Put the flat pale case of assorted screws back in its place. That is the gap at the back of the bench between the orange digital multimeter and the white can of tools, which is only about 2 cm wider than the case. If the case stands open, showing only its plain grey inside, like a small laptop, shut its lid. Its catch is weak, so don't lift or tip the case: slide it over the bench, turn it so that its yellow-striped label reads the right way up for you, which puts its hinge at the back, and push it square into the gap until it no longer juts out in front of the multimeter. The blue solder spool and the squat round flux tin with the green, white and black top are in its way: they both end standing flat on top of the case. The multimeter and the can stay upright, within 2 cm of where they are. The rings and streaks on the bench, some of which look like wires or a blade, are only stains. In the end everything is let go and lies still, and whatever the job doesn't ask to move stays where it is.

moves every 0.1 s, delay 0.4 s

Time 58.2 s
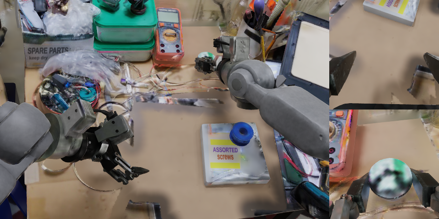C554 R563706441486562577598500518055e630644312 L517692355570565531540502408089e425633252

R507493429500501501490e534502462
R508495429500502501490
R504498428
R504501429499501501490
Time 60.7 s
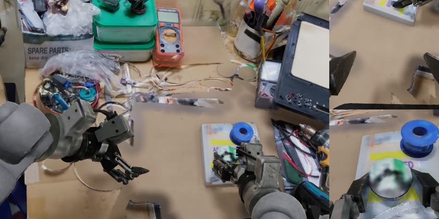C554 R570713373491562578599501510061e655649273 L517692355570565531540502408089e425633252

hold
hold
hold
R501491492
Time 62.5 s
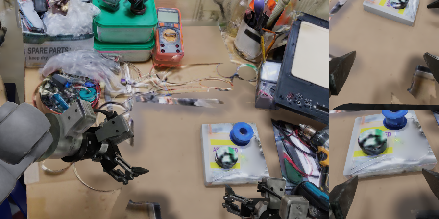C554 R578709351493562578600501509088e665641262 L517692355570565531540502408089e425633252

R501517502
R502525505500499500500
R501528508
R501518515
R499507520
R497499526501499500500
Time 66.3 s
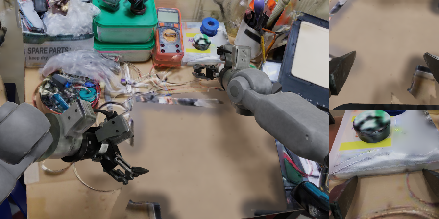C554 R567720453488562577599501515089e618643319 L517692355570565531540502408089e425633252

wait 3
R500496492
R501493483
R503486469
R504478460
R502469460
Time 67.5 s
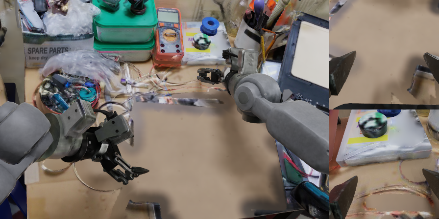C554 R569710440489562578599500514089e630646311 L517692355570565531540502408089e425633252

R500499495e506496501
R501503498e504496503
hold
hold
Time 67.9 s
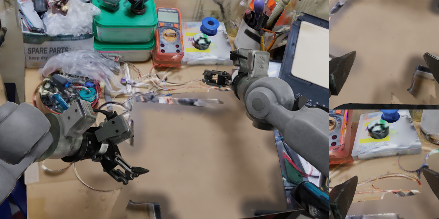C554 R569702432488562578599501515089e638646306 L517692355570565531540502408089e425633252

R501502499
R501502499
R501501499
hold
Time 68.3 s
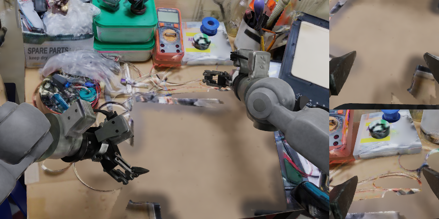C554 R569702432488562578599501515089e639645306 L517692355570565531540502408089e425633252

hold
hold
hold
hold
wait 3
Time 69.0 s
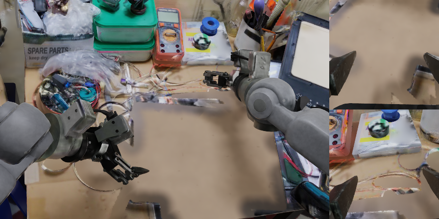C554 R569702431488562578599501515089e639645306 L517692355570565531540502408089e425633252

hold
hold
hold
hold
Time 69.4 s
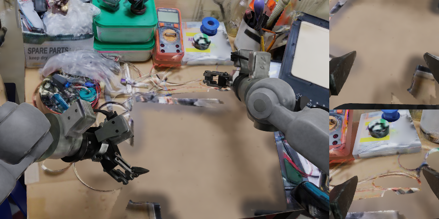C554 R569702431488562578599501515089e639645306 L517692355570565531540502408089e425633252

hold
hold
hold
hold
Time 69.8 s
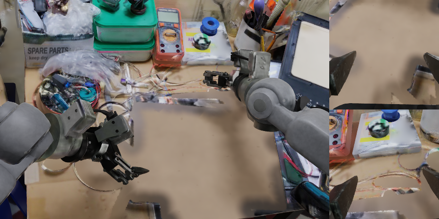C554 R569702431488562578599501515089e639645306 L517692355570565531540502408089e425633252

done
